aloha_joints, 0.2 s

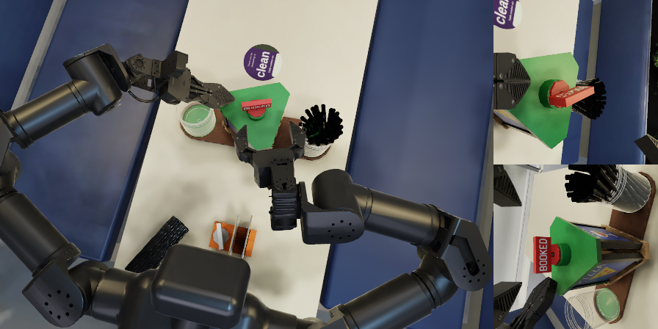R joints -94 -53 70 -137 30 -23 89, 420 -55 336, 73 21 -65, -29 96 -2, 94. L joints -109 57 -114 -99 75 14 -41, 496 62 227, 13 -82 -56, -99 -15 0, 0. Camera 166 -68 1259, 17 4 -98, 22 -98 -1
[-1.908, 0.988, -1.993, -1.733, 1.301, 0.243, -0.714, 0.00, -1.642, -0.931, 1.216, -2.395, 0.521, -0.409, 1.546, 0.87]

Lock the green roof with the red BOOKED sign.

[-1.938, 1.060, -1.997, -1.871, 1.348, 0.321, -0.562, 0.00, -1.642, -0.931, 1.218, -2.398, 0.522, -0.409, 1.544, 0.87]
